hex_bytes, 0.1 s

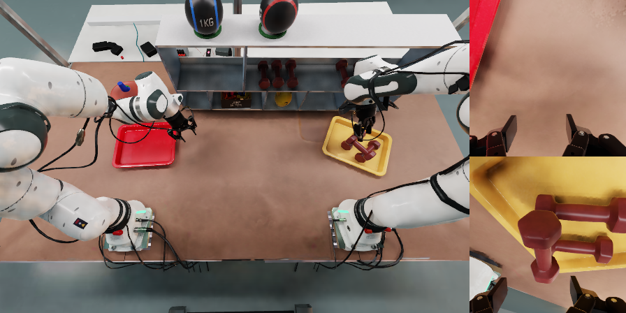R 617 790 392, 31 75 -59, 78 15 61, 77. L -241 835 420, 27 94 -21, 83 -12 55, 63. Camera 935, -1 94 35, 100 1 0

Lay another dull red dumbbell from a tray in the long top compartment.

8028047FA800800800220800800800800800800495
